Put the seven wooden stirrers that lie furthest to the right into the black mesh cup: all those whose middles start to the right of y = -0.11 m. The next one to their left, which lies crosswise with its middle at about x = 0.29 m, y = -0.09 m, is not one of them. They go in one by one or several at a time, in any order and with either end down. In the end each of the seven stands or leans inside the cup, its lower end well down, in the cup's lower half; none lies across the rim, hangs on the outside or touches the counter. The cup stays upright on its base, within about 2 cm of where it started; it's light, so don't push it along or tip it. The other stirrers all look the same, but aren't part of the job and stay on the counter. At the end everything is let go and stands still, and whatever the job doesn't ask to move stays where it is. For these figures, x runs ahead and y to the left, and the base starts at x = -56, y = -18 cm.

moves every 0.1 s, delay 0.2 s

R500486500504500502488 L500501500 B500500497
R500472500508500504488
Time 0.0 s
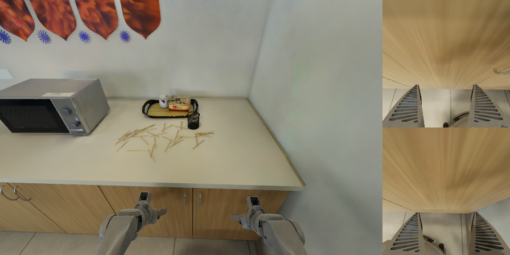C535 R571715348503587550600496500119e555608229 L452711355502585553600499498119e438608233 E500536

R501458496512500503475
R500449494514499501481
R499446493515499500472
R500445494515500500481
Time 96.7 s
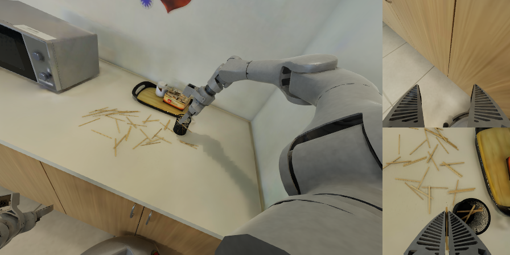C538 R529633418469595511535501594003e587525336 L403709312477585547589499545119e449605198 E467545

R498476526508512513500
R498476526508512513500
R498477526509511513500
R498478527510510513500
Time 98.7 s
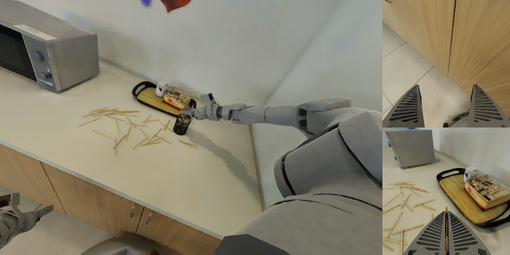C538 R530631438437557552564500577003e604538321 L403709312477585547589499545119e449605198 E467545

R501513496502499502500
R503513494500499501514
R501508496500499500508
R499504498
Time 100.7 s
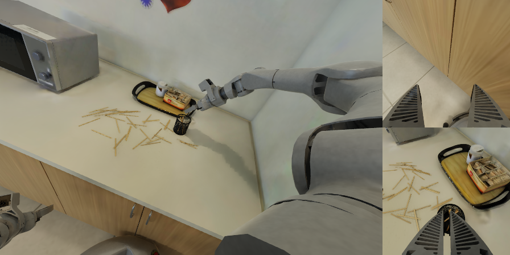C538 R535621429458584534563501577012e599519326 L403709312477585547589499545119e449605198 E467545

R508492491492500489500
R505496494495500494500
R501499498
R502502498
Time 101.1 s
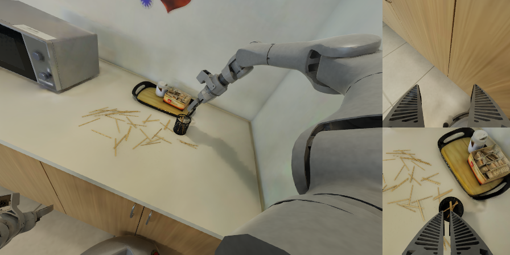C538 R537615426470592524563500578012e591512332 L403709312477585547589499545119e449605198 E467545

R501502498
R501502498
R502502499
R501501499
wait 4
R500507495499497499500e500502500
R499523480498490496500e502506500
R496541462497482492500e504512500
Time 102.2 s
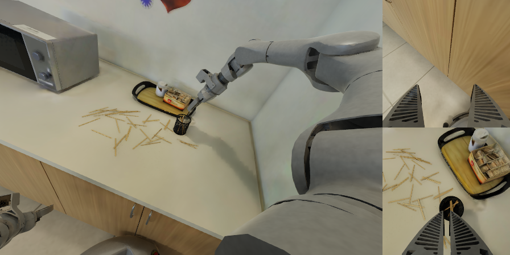C538 R537615425471593523563500578012e590511333 L403709312477585547589499545119e449605198 E467545

R494550449495477491500e505515499
R492548445495476493500e505516499
R493540451495479495500e505514498
R494525467497486497500e502509500
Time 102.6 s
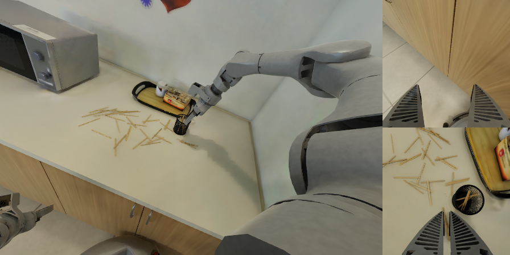C538 R537631410478597512540498592012e592515333 L403709312477585547589499545119e449605198 E467545

R496511486499494499500e501504500
R498503497
hold
hold
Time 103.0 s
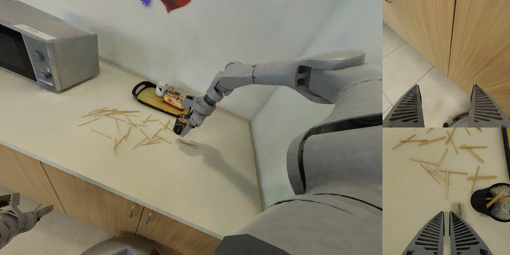C538 R535639399480598505525500597012e593519332 L403709312477585547589499545119e449605198 E467545

hold
R500504505e496503503
R501515516e488511509
R502527525e480521514
R503539524e476529515
R503542516e477531512
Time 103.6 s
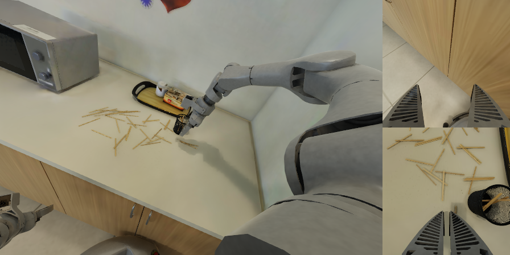C538 R535642404479598506525499597012e590521334 L403709312477585547589499545119e449605198 E467545

R502532506e484523508
R502517500e492511503
R500505499
hold
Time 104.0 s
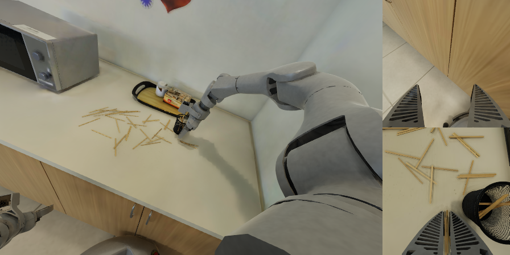C538 R535655410480598506525500597012e584530338 L403709312477585547589499545119e449605198 E467545

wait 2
R499501500
R499502500
R499502500499500500500
R498502500
R499502501
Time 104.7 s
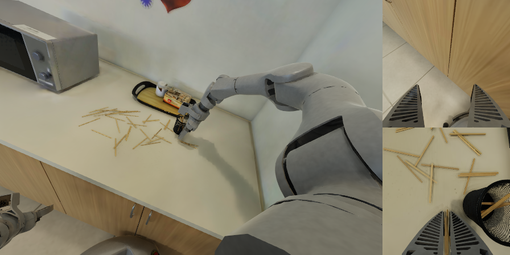C538 R536656410480598505524500597012e583531338 L403709312477585547589499545119e449605198 E467545

R499502500
R499502500
R499503501
R499503501
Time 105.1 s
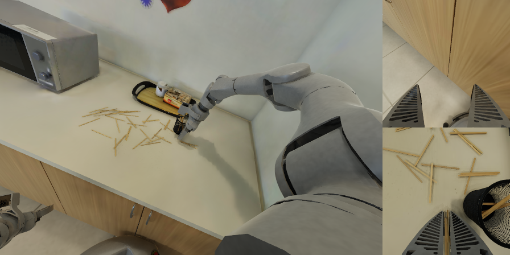C538 R535657410480598504524501597012e582532338 L403709312477585547589499545119e449605198 E467545

R499502501
R499502501
R499503501
R499503501
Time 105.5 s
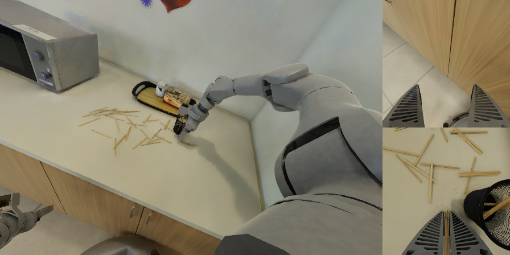C538 R535658410480598504524501597012e582532338 L403709312477585547589499545119e449605198 E467545

R500503501
R500502502
R499502502
R499502501
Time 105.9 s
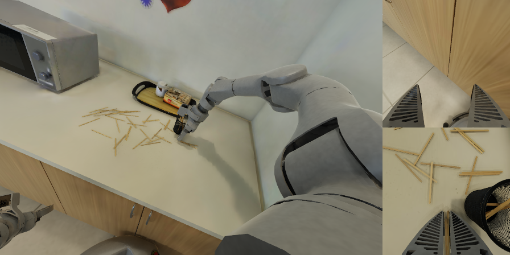C538 R535659410480598504524501597012e581533339 L403709312477585547589499545119e449605198 E467545

R499503501
R500502502
R500501502
R499502502
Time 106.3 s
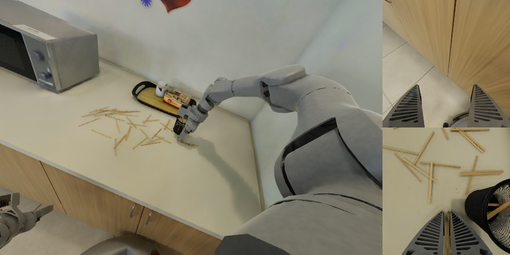C538 R535659410480598504524501597012e581533339 L403709312477585547589499545119e449605198 E467545

R499502502
R500502502
R500502502500500500495
R500501501500500500495
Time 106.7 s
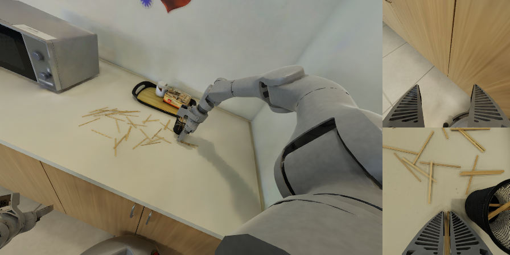C538 R535660410480598504524501597012e581534339 L403709312477585547589499545119e449605198 E467545

R499501500
hold
hold
hold
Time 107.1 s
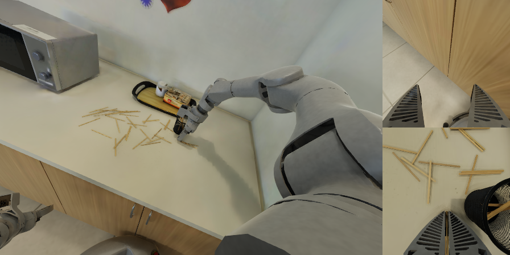C538 R535660410480598504524501597004e581534339 L403709312477585547589499545119e449605198 E467545

R499500501500500501495
R499500501500500500495
hold
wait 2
R501500500500500500509
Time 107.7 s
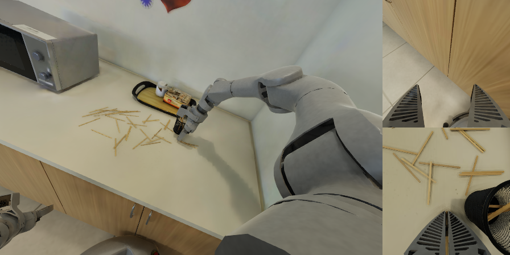C538 R535660410480598504524501597002e580534339 L403709312477585547589499545119e449605198 E467545

hold
hold
hold
hold
R500500500500500500507
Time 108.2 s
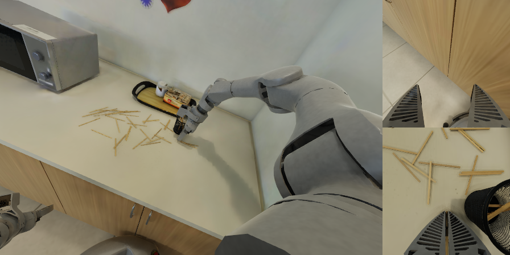C538 R535660410480598504524501597002e580534339 L403709312477585547589499545119e449605198 E467545

hold
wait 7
R500498500
R500496500
R501491501
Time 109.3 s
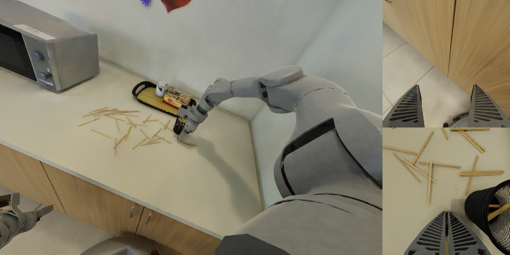C538 R535660410480598504524501597002e581534339 L403709312477585547589499545119e449605198 E467545

R502487500500501500500
R501482499500504500500
R501480500500505500500
R500481502500508500500
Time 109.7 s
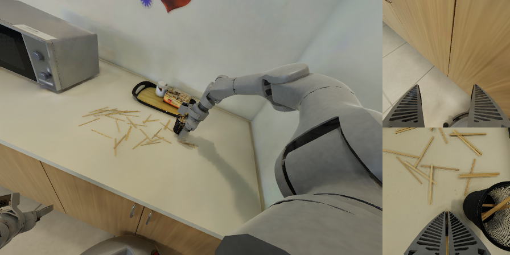C538 R535656410480598504525501597002e582532338 L403709312477585547589499545119e449605198 E467545

R500483502500510500500
R500490501500506500500
R499495502
R498499501
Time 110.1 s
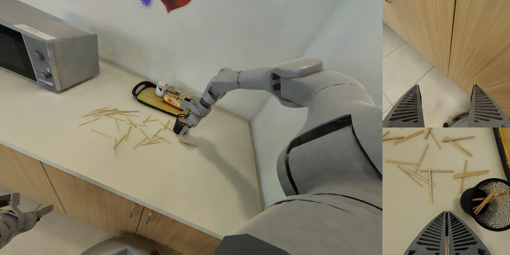C538 R535649410481598506536501593002e584528338 L403709312477585547589499545119e449605198 E467545

R498499501
R498499501
R498500501
hold
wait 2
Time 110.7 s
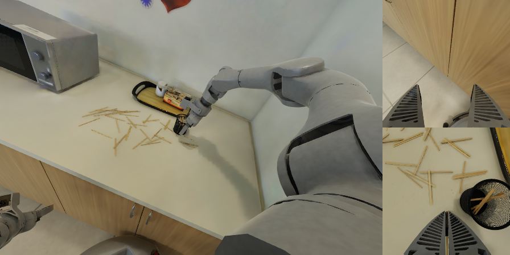C538 R535648410481598506536501593002e584527338 L403709312477585547589499545119e449605198 E467545

hold
R498485505501504502500
R497469511503508503500
R495455519504511505500
R493448522504513507500
R492452529506513510500
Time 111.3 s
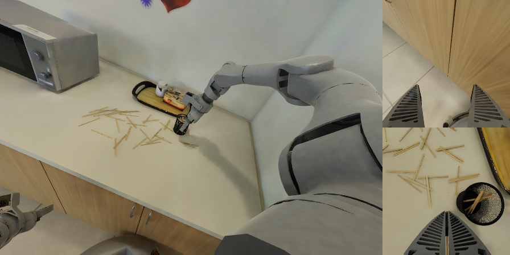C538 R534641413478597510543500590002e586525336 L403709312477585547589499545119e449605198 E467545

R491459533508513512500
R492470534510511513500
R491476535511510513500
R493485526509507511500
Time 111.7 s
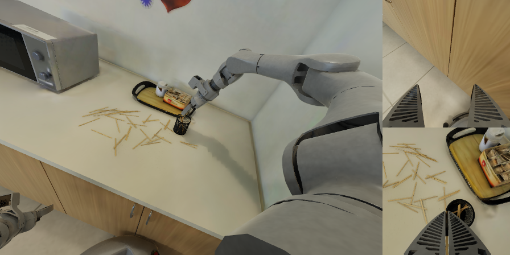C538 R530623425467591524559500581002e591522333 L403709312477585547589499545119e449605198 E467545

R496494516507504509500
R497498511506504508500
R498498510505503507500
R498500510508503509500
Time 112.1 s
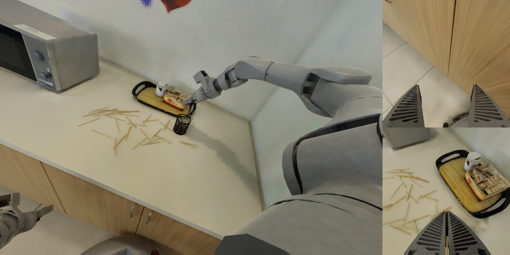C538 R527616436457582539567499575002e597526329 L403709312477585547589499545119e449605198 E467545

R499503511511504512500
R503511504512503514500
R506518497513502514500
R508520493511501511500e514513480
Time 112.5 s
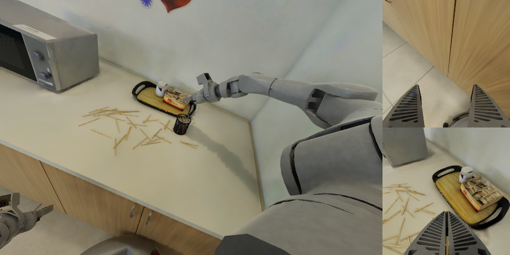C538 R525614441448568552570499571002e603532322 L403709312477585547589499545119e449605198 E467545

R508520492508500509500e507507490
R503504501510500510500
R501508496506499505500
R504518491503499503500
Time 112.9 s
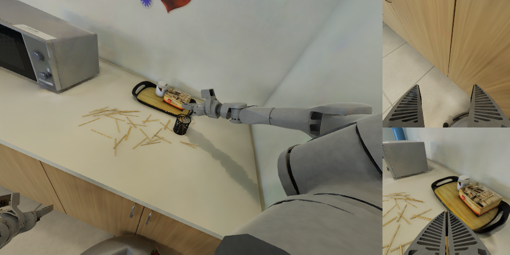C538 R528619440439549563572499570002e609538315 L403709312477585547589499545119e449605198 E467545

R504515493505499505500
R505521490505499506500
R503519490503499503500e492504510
R502519490502499502500e492503510
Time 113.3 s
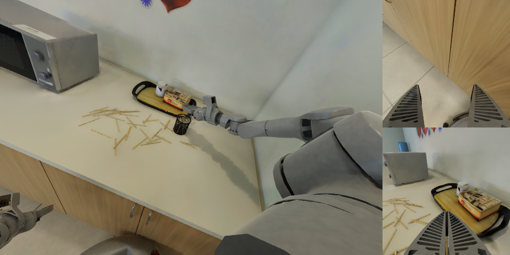C538 R529622440436538566572499570002e608541316 L403709312477585547589499545119e449605198 E467545

R498507497504498503500
R500515492504498503500
R501515492
R502517490501499501500
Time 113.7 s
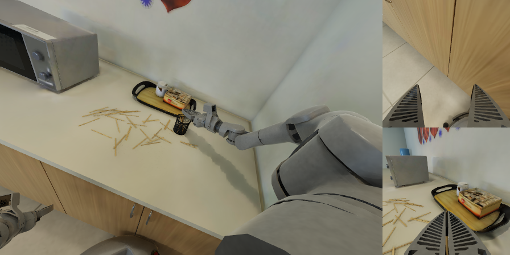C538 R531627438434531568572499570002e605544319 L403709312477585547589499545119e449605198 E467545

R502513494502499502500
R501512493501499501514
R499509493499499500512
R499502497500499500507
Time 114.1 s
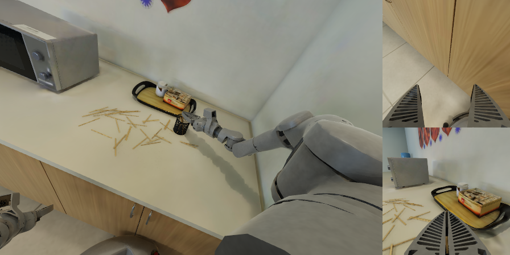C538 R532631436433528569572499570004e603549320 L403709312477585547589499545119e449605198 E467545

R499501498
R499501498
R499501498
R499492499
